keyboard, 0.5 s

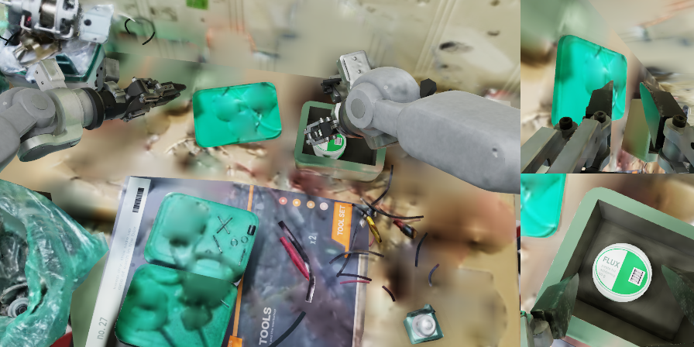R 132 943 525, -13 93 35, 94 0 34, 74. L -151 894 584, 69 51 51, 55 -83 10, 23. Camera 1010, 0 91 42, 100 0 0

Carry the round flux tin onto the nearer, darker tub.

R> f1 x1 L> d1 r12 s2 q1
